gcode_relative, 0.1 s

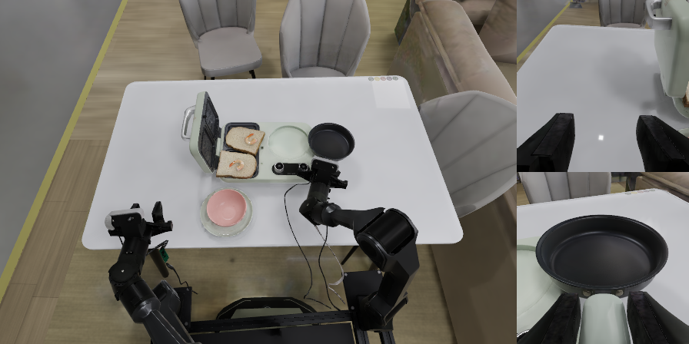R 420 -184 129, 90 -29 -32, -31 -95 0, 31. L 226 334 218, 92 9 -37, 10 -100 -2, 43. Camera -84 15 957, 50 2 -87, 1 -100 -2

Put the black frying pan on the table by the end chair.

T1 G91 G1 X-7.5 Y-18.6 Z-6.9 A-0.3 B0.8 C-2.6 S0.0
T2 G91 G1 X0.0 Y0.0 Z0.0 A0.0 B0.0 C0.0 S42.3
